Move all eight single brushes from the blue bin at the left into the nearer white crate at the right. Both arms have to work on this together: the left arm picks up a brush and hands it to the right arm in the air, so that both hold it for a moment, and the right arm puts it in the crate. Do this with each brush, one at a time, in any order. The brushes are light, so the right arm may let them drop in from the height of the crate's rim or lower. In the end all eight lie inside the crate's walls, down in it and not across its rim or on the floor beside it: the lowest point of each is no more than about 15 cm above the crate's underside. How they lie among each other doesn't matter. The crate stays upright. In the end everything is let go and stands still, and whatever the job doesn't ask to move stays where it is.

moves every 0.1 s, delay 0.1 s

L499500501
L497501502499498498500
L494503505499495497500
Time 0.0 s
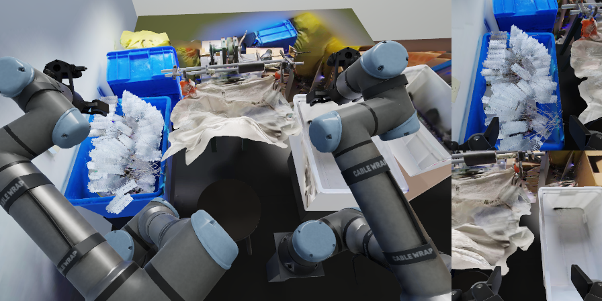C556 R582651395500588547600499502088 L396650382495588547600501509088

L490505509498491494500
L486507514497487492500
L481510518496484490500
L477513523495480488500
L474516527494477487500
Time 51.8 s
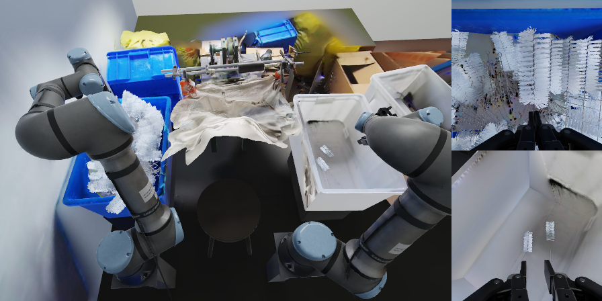C556 R659736419475591534581501558027 L367721446500600500493500600003

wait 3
R495496504501499500500
R481485514501497500500
R458469529502494500500
R429449544502491500500
R398429556503487500500
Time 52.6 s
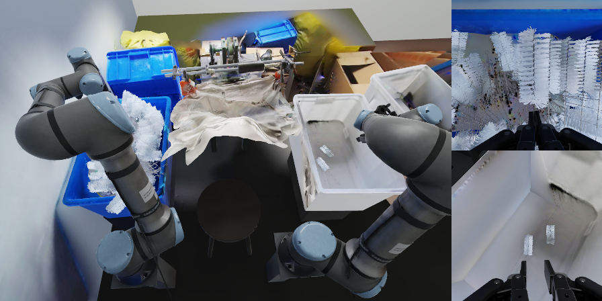C556 R653731424474590534580500560027 L367721447500600500493500600003

R412439546502489500500
R389426546502487501500
R415444531502490501500
R386428531502487501500
R411444521502490501500
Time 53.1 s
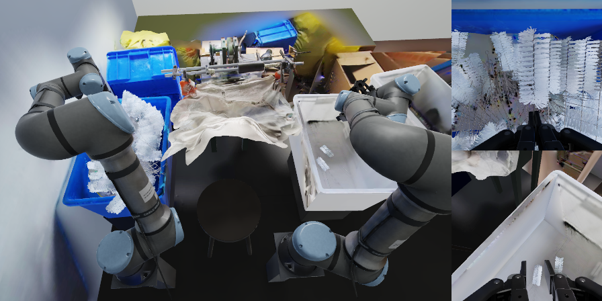C556 R624711439470589533572499570027 L367721447500600500493500600003

R379425517503486502500
R406441510502489502500
R374422501502486502500
R402440498502489502500
R373422485502486503500
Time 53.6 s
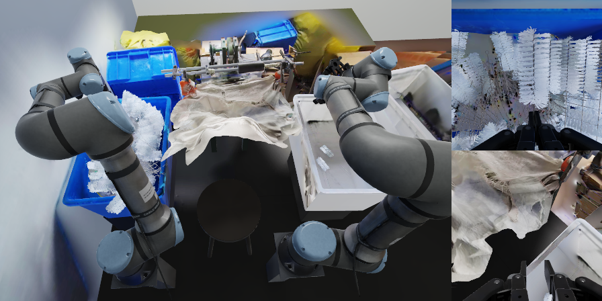C556 R592691444464588531562498579027 L367721446500600500493500600003

R403440485502489502500
R379424468502485503500
R408441472501489503500
R389427454501486504500
R417445462501489503500
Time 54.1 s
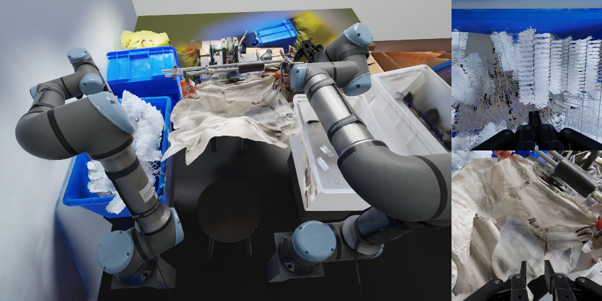C556 R559670438457586528551498586027 L367721446500600500493500600003

R403434445501486504500
R399427430501485505500
R419441441501487504500
R421439432500487504500
R431444431500487504500
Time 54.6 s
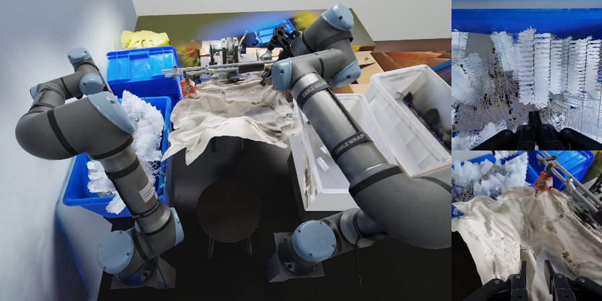C556 R531650422450584522538499592027 L367721446500600500493500600003

R440449433500488504500
R455460444500491503500
R470473461500494502500
R483484476500496501500
R491492488
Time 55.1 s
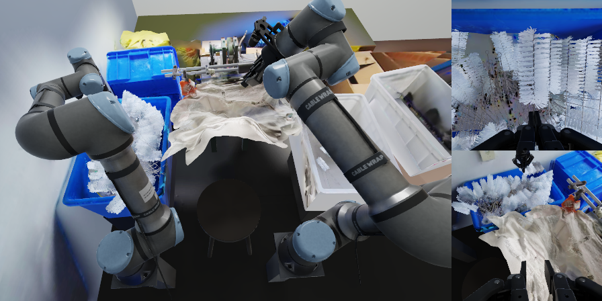C556 R516638406445582517529500596027 L367721446500600500493500600003

R496497494
R498499498
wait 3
L511494504500501499497
L541478512501503498497
L586454522502507495497
